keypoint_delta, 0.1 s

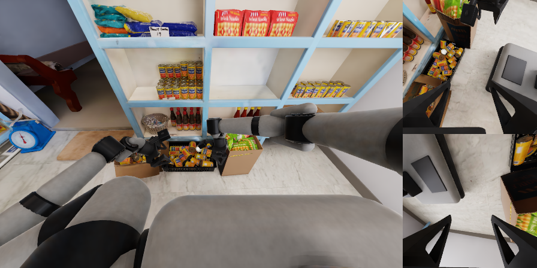R 114 576 383, 17 94 -28, 22 24 94, 78. L -155 492 344, 56 79 26, 41 0 -91, 79. Base. Camera 504, 1 72 70, 100 -1 0

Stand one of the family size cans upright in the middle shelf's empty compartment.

R500500500499499496501501504 L500500500498500504502500496 B509503500
